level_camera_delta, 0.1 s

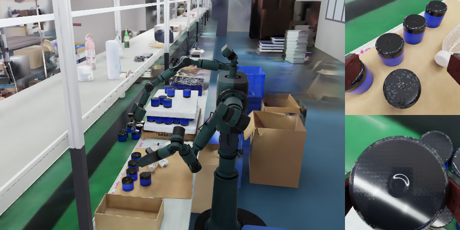R -267 795 1967, -44 88 -17, -36 0 93, 59. L -134 772 1437, -53 59 60, 75 0 66, 76. Camera 897, 0 34 94, 100 0 0

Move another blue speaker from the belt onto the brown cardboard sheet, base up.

R535496417501479501485 L500500500500500500499
